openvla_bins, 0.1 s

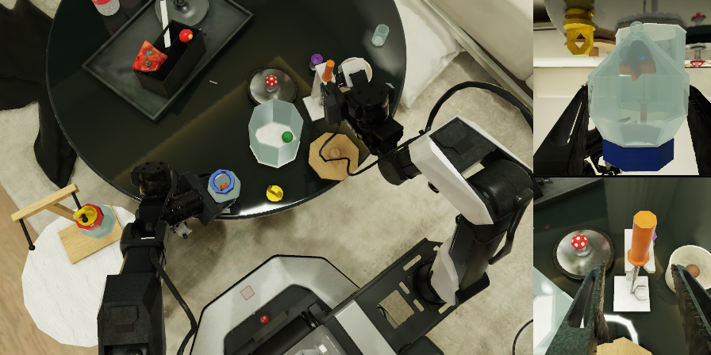R 142 -191 888, -32 -69 65, 93 -34 10, 45. L -95 21 930, 65 -31 69, -61 -76 23, 66. Camera 992, 0 -29 -96

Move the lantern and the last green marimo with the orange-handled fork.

130 128 129 128 128 128 113 128 128 128 128 128 128 130
